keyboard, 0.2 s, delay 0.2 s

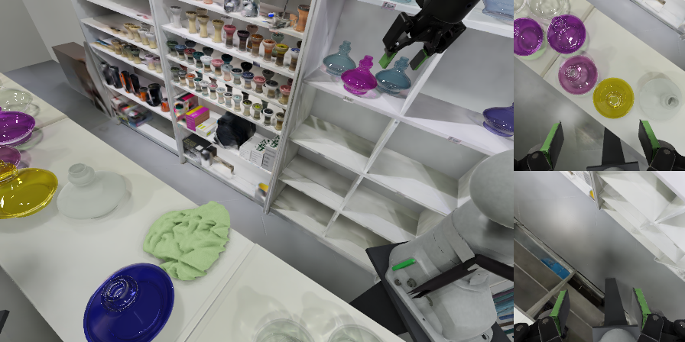R 343 189 543, -7 96 27, 99 3 16, 75. L -540 181 337, -8 92 39, 99 5 10, 88. Camera 538, 8 72 68, 99 -10 0

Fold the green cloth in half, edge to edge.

R> a16 f10 s3 k3 e1 x12 L> d16 f7 s3 k1 e1
